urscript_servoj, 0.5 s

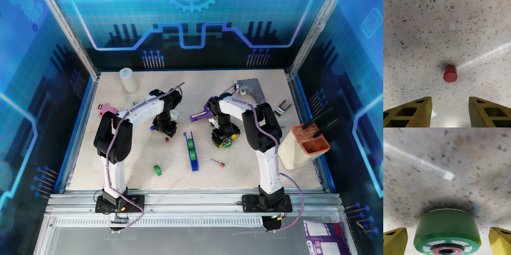R joints 27 124 87 -73 1 -2, 283 -163 16, -30 -18 -94, 50 -86 0, 70. L joints -31 113 87 -68 0 -2, 306 124 69, -6 4 -100, -49 -87 0, 33. Camera -164 -8 951, 49 1 -87, 0 -100 -2
servoj([0.4774, 2.1567, 1.5205, -1.2821, 0.0215, -0.0373]) # right
rq_move(64) # right
servoj([-0.5350, 1.9798, 1.5219, -1.1804, 0.0045, -0.0268]) # left
rq_move(166) # left

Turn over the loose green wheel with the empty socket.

servoj([0.4770, 2.1334, 1.5495, -1.3345, 0.0214, -0.0386]) # right
rq_move(155) # right
rq_move(164) # left
